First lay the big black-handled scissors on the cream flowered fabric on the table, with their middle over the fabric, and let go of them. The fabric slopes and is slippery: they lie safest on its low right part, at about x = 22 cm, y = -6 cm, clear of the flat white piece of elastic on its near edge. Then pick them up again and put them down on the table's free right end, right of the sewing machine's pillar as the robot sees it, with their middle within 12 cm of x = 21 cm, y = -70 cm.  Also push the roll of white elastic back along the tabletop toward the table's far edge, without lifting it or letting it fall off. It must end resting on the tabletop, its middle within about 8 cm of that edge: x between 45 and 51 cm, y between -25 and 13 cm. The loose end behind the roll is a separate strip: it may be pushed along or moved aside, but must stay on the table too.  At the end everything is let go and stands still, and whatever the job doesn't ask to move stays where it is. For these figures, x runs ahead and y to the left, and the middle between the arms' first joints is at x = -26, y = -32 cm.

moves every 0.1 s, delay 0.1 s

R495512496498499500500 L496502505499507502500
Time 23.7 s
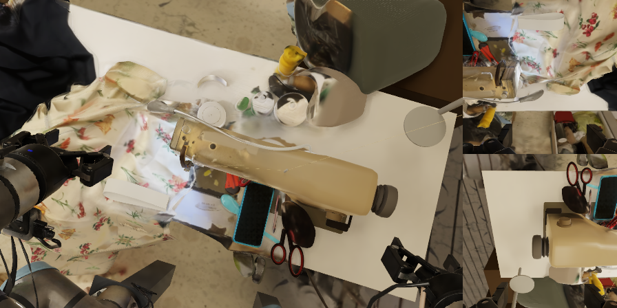C580 R579669236512589543405499530087 L439663280515587547404500530088

R489524493495497501500 L491504510498515504500
R479546486491495501491 L483508519496528507500
R471564481487493502491 L477511527495539509500
R463580476484491502485 L468515537493553512500
R458591473482490502485 L461518544492564514500
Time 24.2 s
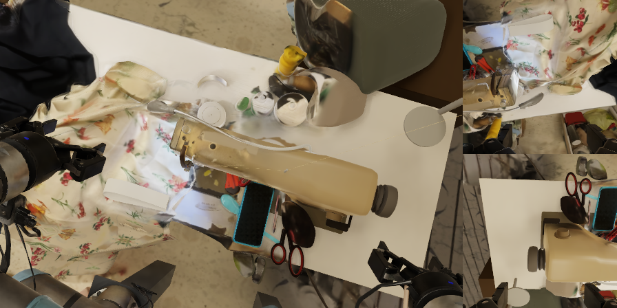C580 R574681232509593536403499526080 L435666285519590539415496553088

R455598471481489502485 L456521549491572516500
R454601469480489502487 L451523553490578517500
R453603469480488502485 L449526557489584518500
R453603468479488502487 L446530560488588519500
R454604469479488502486 L446533562492593516500
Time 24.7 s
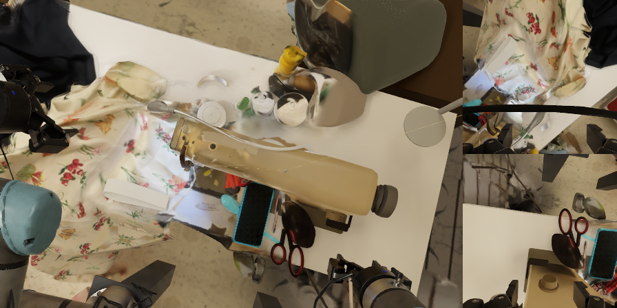C580 R560710224503598518401501515065 L424671297522596517465492593088

R457604471480489503487 L446537564495596513500
R463602475485492502492 L447540565501599507500
R469600479490495501494 L448543566506601500500
R475596483494497501500 L450546567510603494500
R480593486497498500500 L451549568513605490500
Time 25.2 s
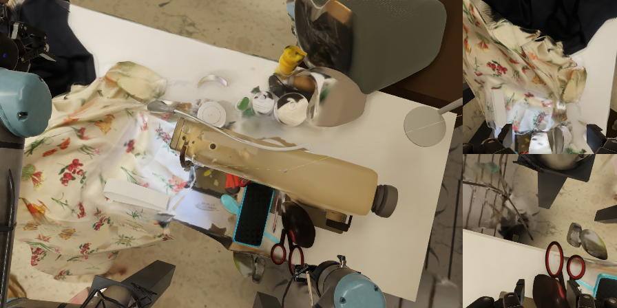C580 R549741217500600502400500505052 L412679312518598498540494591088

R485579489 L453551568514606486500
R488565492 L454553568515607483500
R492544494 L456552565515603483500
R495527496 L459551562514598483500
R497515498 L464545554513586484500
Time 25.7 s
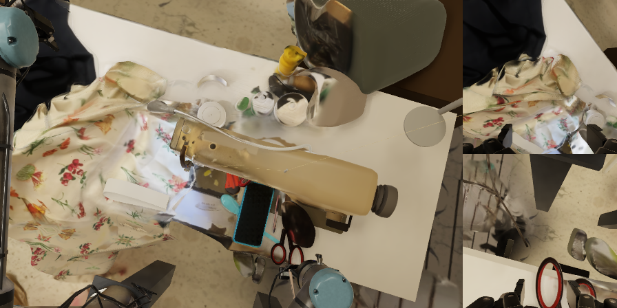C580 R545761215500600500400500504052 L403689327523597490591482537088

R498507499 L469540547511575486500
R499504499 L476531535508557489500
R499502499 L483522524506539492500
L490513513503522495500
L495507507502511497500
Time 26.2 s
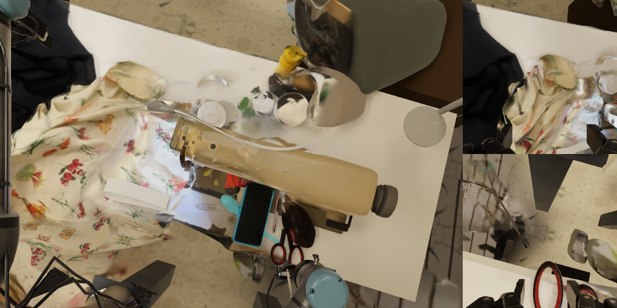C580 R545763214500600500400500504052 L397698337526595483593471479088

L498503503501505499500
L499501502
hold
hold
hold
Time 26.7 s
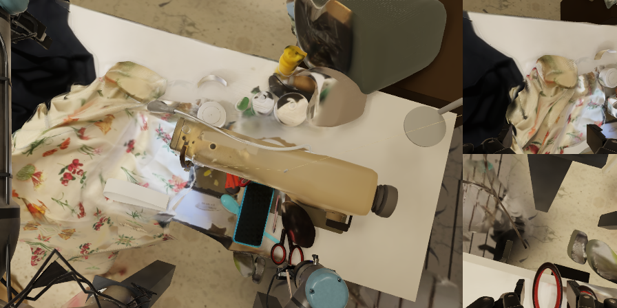C580 R544764214500600500400500504052 L396699339527595483591469472088

hold
hold
hold
hold
hold
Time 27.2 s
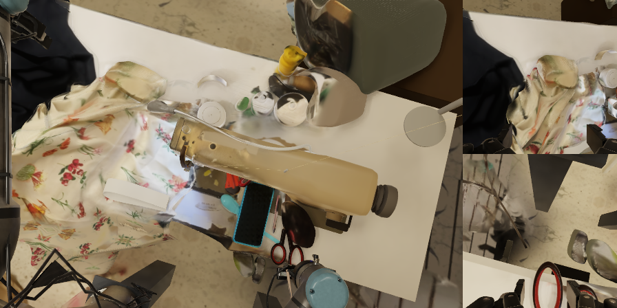C580 R545763214500600500400500504052 L396699339527595483591470473088

R498505497
R496511494
R495515493
R495518493
R496518495
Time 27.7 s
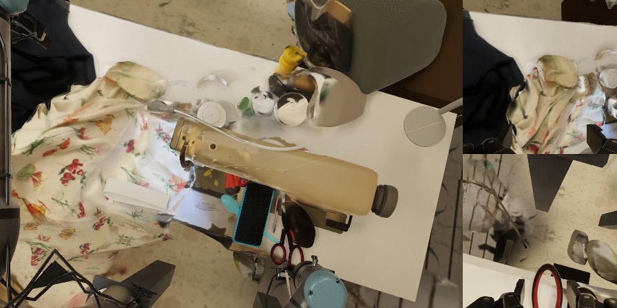C580 R544765214500600501400500504052 L396699339527595483591470473088

R498518497
R498514498
R499510498
R499506498499500501460
R499503498499500501460
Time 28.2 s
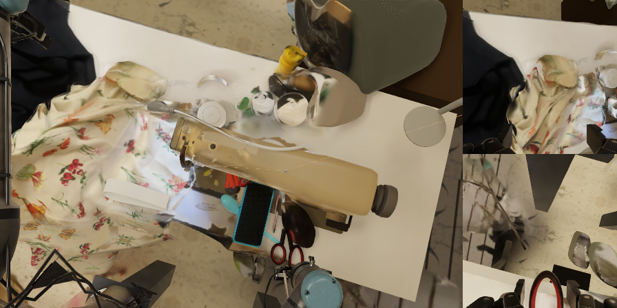C580 R544769213500600500400500504052 L396699339526595483591470473088

R499501499500500500460
hold
R499500499500500500460
R499500499500500500460
R500497489500499500460
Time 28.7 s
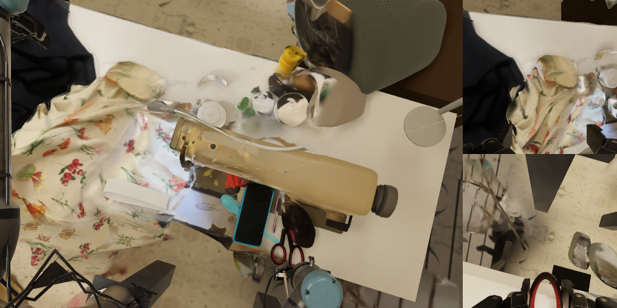C580 R544770213500600500400500504040 L396699339526595483591470473088

R501495480500498500490
R502492470500497500490
R502489463500496500490
R496480468501489500490
R489472475502481501490
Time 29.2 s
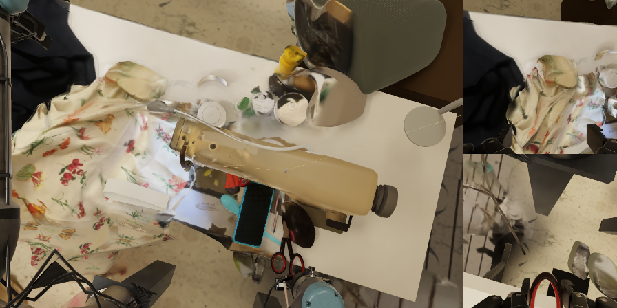C580 R544768206500600500400500502040 L396699339527595483591470473088

R480461487503472501490
R474452496504465501490
R474453502504467501490
R476457504504470501490
R483469504503479500490
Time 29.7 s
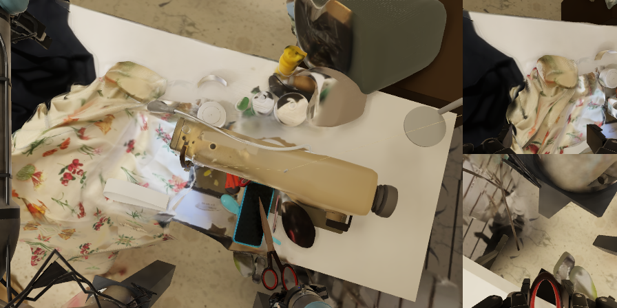C580 R537756202498600503404499472040 L396699339527595483591470473088

R489480503502486500490
R494488502502492500490
R498493501501496500490
R499496501
R500497501
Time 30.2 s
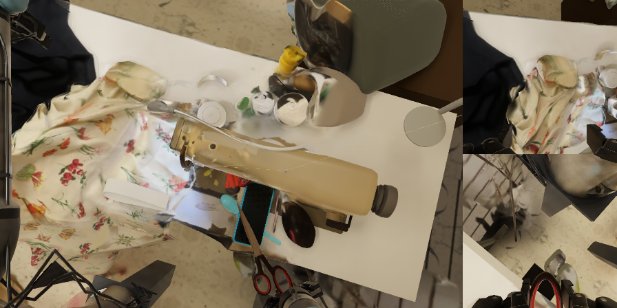C580 R534751203498600504408500461040 L396699339527595483591470473088

R501498501
hold
hold
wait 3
R489500506500498500490
R477498512500496500490
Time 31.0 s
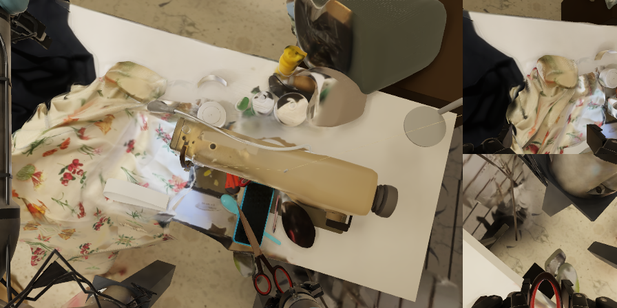C580 R534750203498600505408500460040 L396699339527595483591470473088

R456496522500492500490
R438494531500489500490
R422492539500486500490
R410491545500484500490
R402492549500483500490
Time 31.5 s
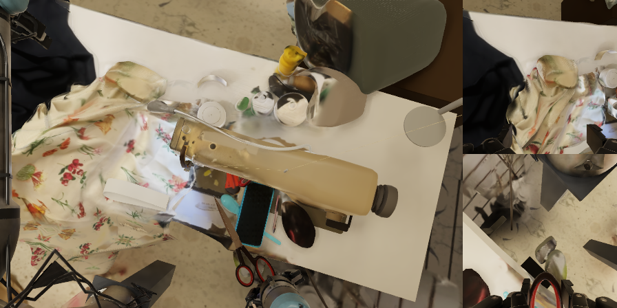C580 R519748212497600505413500451040 L396699339527595483591470473088

R398494552500482500490
R396497554501494500490
R396499556502506501490
R397502558504517501490
R398504559505524502490
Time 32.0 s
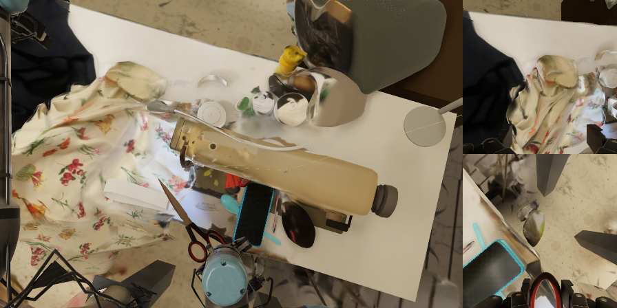C580 R489746229496600506416500445040 L396699339527595483591470473088

R399506561505528502490
R400508563505530503490
R411510566506531503490
R421511568508531503490
R438513572510531502490
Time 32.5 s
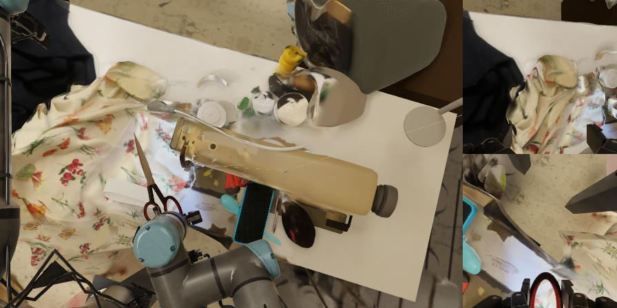C580 R461748249497599513404500473040 L396699339527595483591470473088

R452515575512531502490
R464519574514530501490
R473522573515530501490
R482532556514522501490
R489540539513515500490
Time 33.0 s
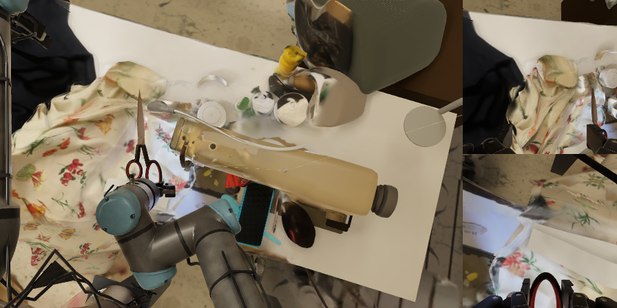C580 R449753272502596526400501504040 L396699339527595483591470473088

R495542522511509500490
R498540511509504500490
R500535503506502500490
R500529500503501500490
R500521499
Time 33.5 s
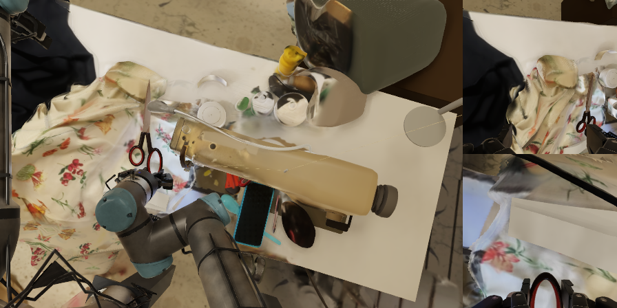C580 R448764277504593536401499511040 L396699339527595483591470473088

R500514499
R500508499500500499514
R500505499500500499513
R500503498500500499513
R500501498500500499513
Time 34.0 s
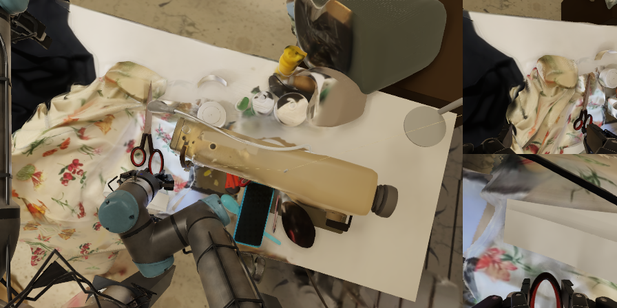C580 R448767277504593536401500512041 L396699339527595483591470473088

R500490495500500500511
R500477493
R500469491
R500464490
R500471492
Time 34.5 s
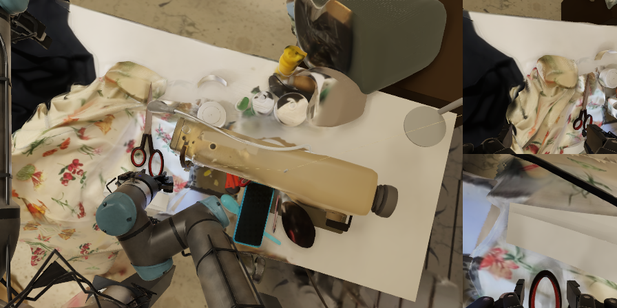C580 R448763276504593536401500512053 L396699339527595483591470473088

R500480494
R500488497
R500493498
R500495499
R501496500
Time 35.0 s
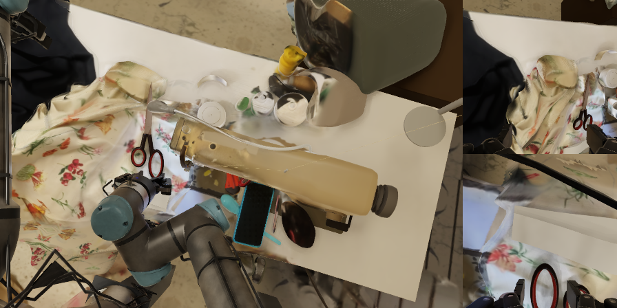C580 R448758274504593536401500512052 L396699339527595483591470473088

R501497500
hold
hold
hold
hold
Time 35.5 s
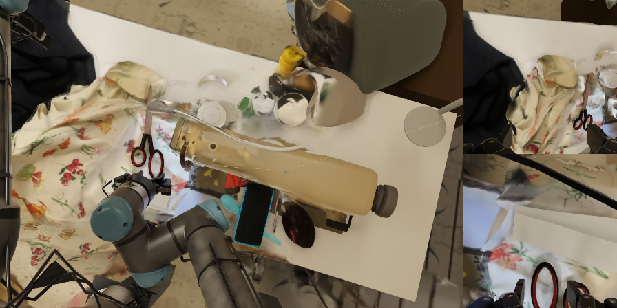C580 R448757274504593536401500512052 L396699339527595483591470473088

hold
R499511503499499500500
R499520505
R499525507
R499526508
R500524508
R500522508
R500516506
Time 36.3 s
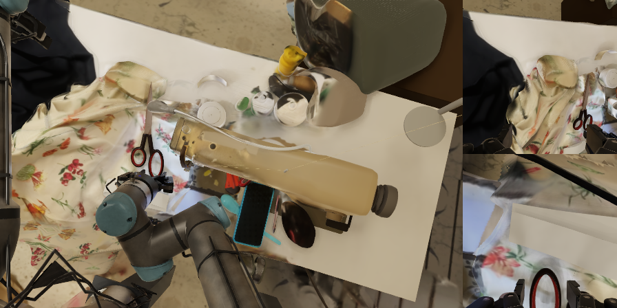C580 R448764276504593535401500511052 L396699339527595483591470473088

R500511504
R499506503499500500460
R499503501499500500460
R499502501499500500460
R499501500
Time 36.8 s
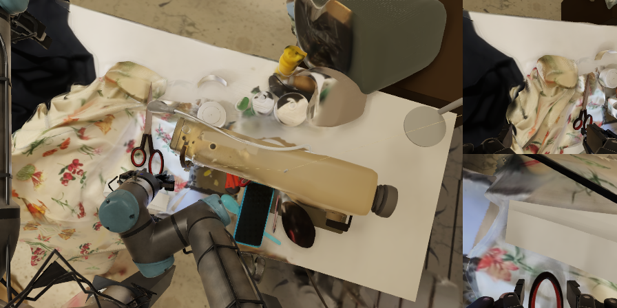C580 R448767277504594535401500511040 L396699339527595483591470473088

R500500500500500500460
R500500500500500500460
R499490499500498500460
R498481498501497500490
R497465494501495500490
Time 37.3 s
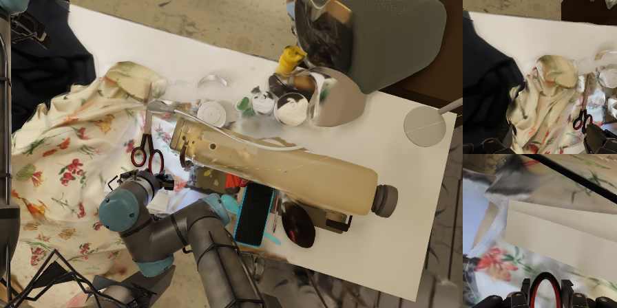C580 R448767277504594534401500510040 L396699339527595483591470473088

R496451492502493500490
R496445483502492500490
R497443476501490500490
R498451474501491500490
R499460475500492500490
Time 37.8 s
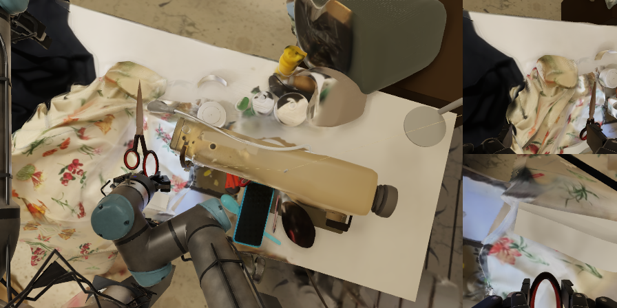C580 R447752273501593536400500502040 L396699339527595483591470473088

R499473481500495500490
R499483488500497500490
R500490493
R500494496
R500496498
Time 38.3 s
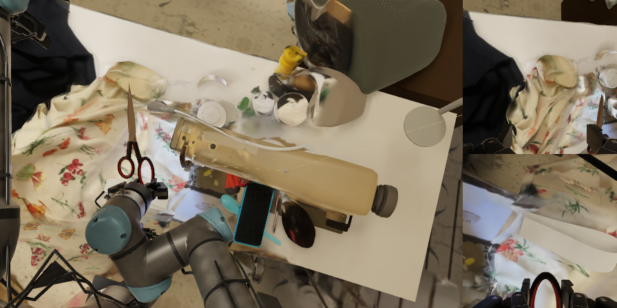C580 R447746269500594535400500498040 L396699339527595483591470473088

R500498498
R500498499
hold
hold
hold
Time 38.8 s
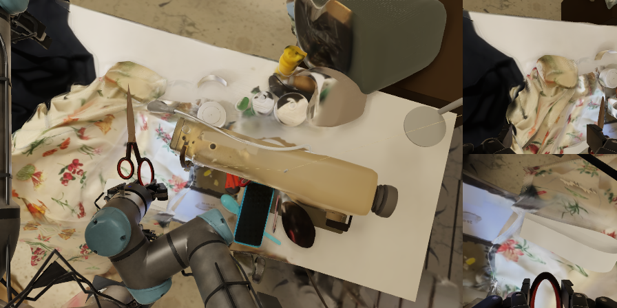C580 R447745268499593536400500498040 L396699339527595483591470473088

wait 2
R501490493501498500490
R503479486501497500490
R506458472501494500490
R509441461501492500490
R520429449501491500490
R531422442501491500490
R551430439500499500490
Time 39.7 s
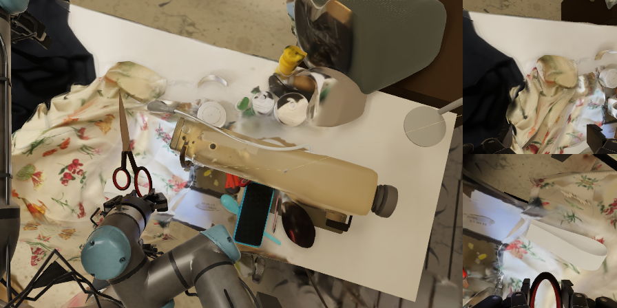C580 R450729258497593537400500491040 L396699339527595483591470473088

R569440439500507500490
R585454442499514500490
R596464444498518500490
R602472447498520500490
R605477448498521500490
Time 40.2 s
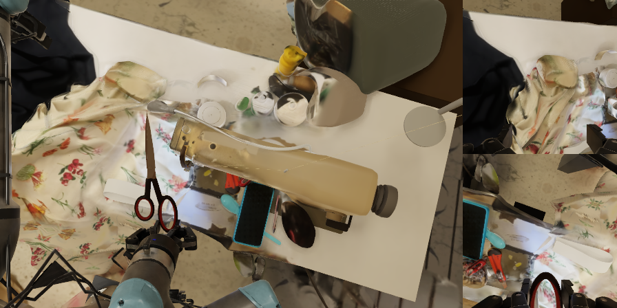C580 R470714242500593537400500498040 L396699339527595483591470473088

R607481450498521500490 L513504499498500501500
R608484451498521501490 L525507498497500503500
R610489453498521501490 L548513495494500506489
R610492455498520501490 L566518494492499509489
R611497458498519501490 L582521492491499511481
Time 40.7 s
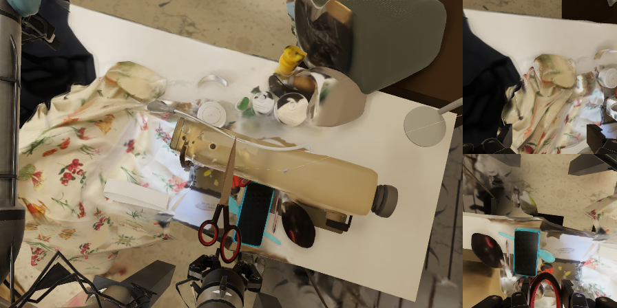C580 R506707226508594534403500522040 L403701338524595480592471474088

R611501461497517501490 L592524491490499512482
R612506465497516501490 L598526490489499513484
R612510467497515501490 L601526490489500513485
R612513470498515501490 L602527489488500513484
R614515472498515501490 L602529489488500514485
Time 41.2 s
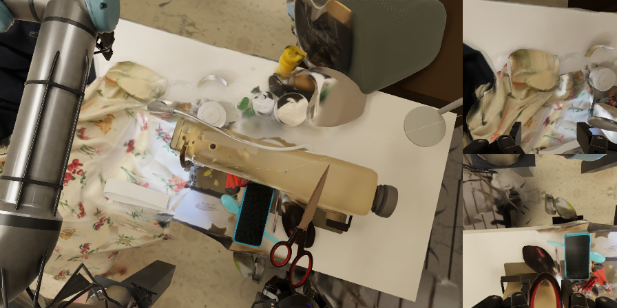C580 R540708214512595529408500539040 L431709335512595470595481477062

R616519475498515502490 L603528489488500514484
R617522477498516502490 L603528490488499514485
R612534485496512502490 L603528489488499514484
R608546493494508503490 L602530488488499514485
R594562506491500505490 L594538481489500512487
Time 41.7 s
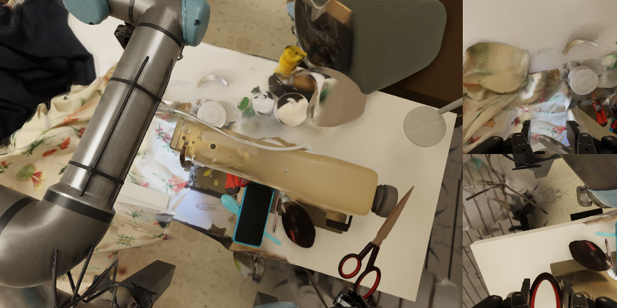C580 R571714208515596525414500551040 L459716332500591459597491479046

R583576518488493506490 L585546474491500511488
R568588530486487507490 L567556464493500508495
R556596538485484507490 L551565457496500505500
R544596540486483507490 L534568454498500503500
R536594538487484506490 L523568453
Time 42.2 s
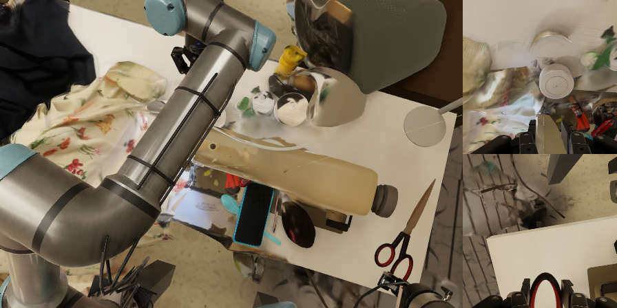C580 R597738215506599512410500543040 L484733322490587451598500480034

R525586529489489505490 L513561458
R516580520491492504490 L506556462
R509566511493496503490 L502548468
R504553506495498502490 L499542473
R501540502497499501490 L499529481
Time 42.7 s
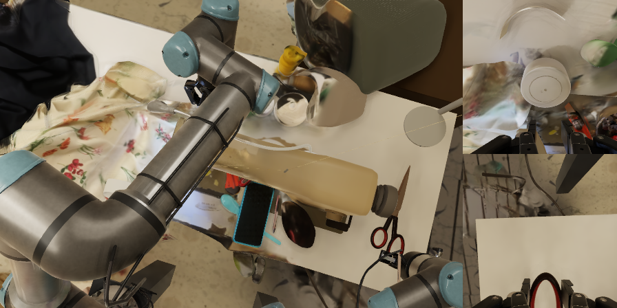C580 R604762222501600503406500534040 L486751310489587451598501480034

R500531501 L499518488
R500521500 L500510493
R499513500 L500504496
R499507499 L500501498
R499504499
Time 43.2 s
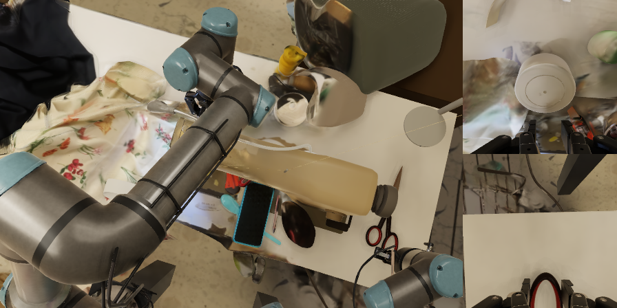C580 R604769222501600502406500533040 L486755307489587451598500480034

R499502499 L500498501
L501498501
L501498502
L501498502
L500499501
hold
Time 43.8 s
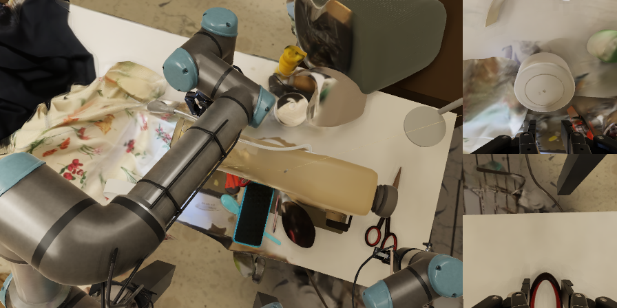C580 R604770222501600502406500533040 L486755307490587451598500480034

hold
hold
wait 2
R501500501500500500515 L496509495
R501499501500500500515 L493516490
R501499501500500500515 L492522487
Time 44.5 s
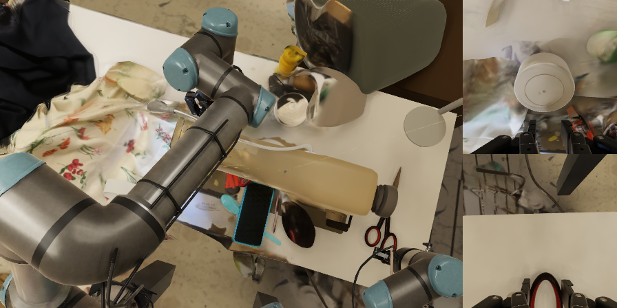C580 R604770222501600501406500533040 L486756307490587451598500480034

R501499501500500500515 L493525485
R500485499500500500514 L496521495502500499500
R499472498 L499516504504500499500
R498450492503499499509 L503511517506500498500
R496433487506498498509 L505507527508500498500
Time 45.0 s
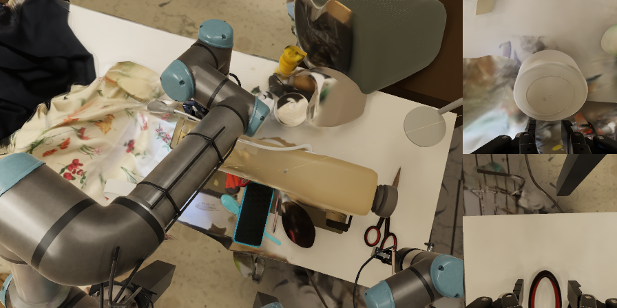C580 R604767222500600501406500533055 L484762305490587452598500480034

R494420480511497497525 L506506535510500498500
R492412474516496495525 L507504541512500498500
R492421475516496495525 L508503543509500499500
R492433477515496495524 L508502544507500499500
R493455484510497497512 L508502545504500499500
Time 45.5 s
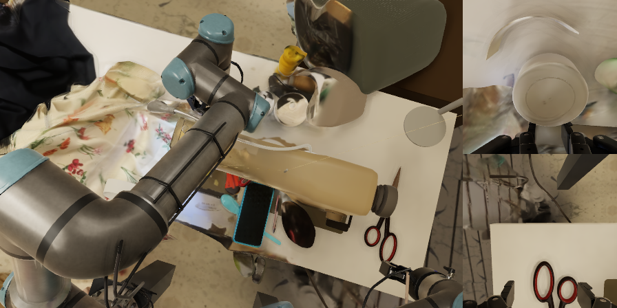C580 R602741215504599514405500530080 L486764316492592461598500479034

R495472490506498498507 L508501545
R497485495503499499500 L508501544
R499493498 L508501544
R500496499 L508502544
L508502544
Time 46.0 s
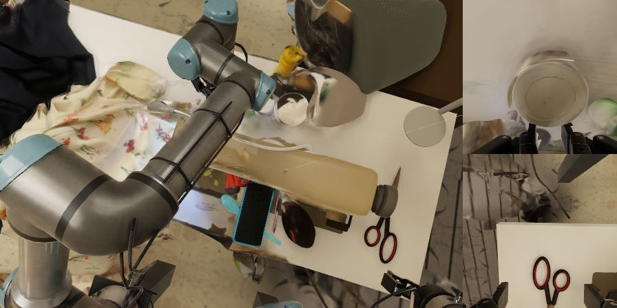C580 R601735213506598519404500529087 L489765329492593463598500479034

L508502542
L507501540
L505501530
L503500520
L501490506
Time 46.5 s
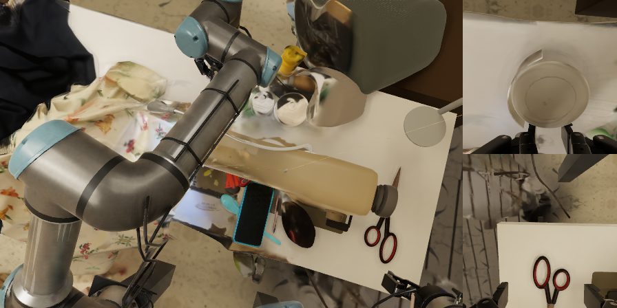C580 R601734213506598520404500529087 L491765340493593463598500479034

L499481496
L498466489
L497452486
L498448488500500500519
L499448491500500500519
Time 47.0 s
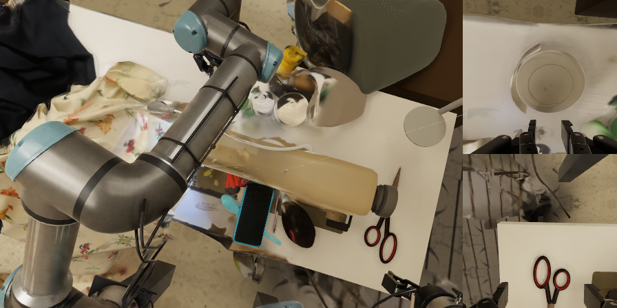C580 R601734213506598520404500529087 L491757339492593463598500479034

L500449495500500500539
L502450499500500500539
L502453501501500500540
L502456502501500500534
L502467502501500500521
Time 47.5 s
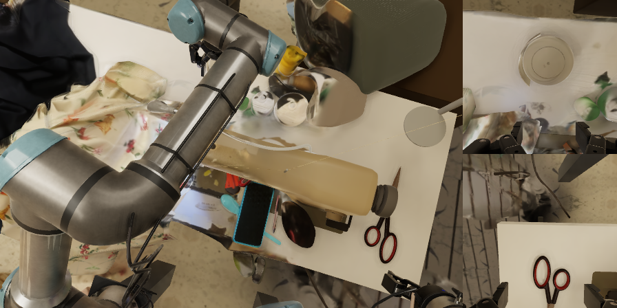C580 R601734213506598520404500529087 L491743338492593463598500479073

L501478502500500500514
L501486501
L501492501
L501495500
L501497500
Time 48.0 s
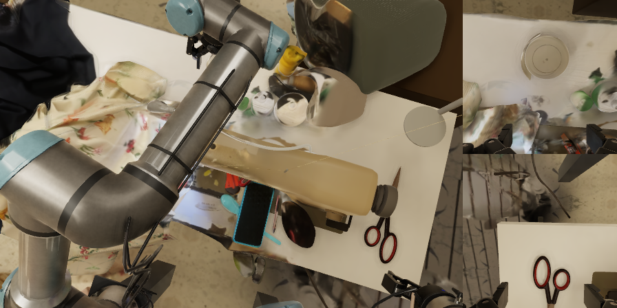C580 R601734213506598520404500529087 L491738338492593463598500479087

hold
hold
hold
hold
hold
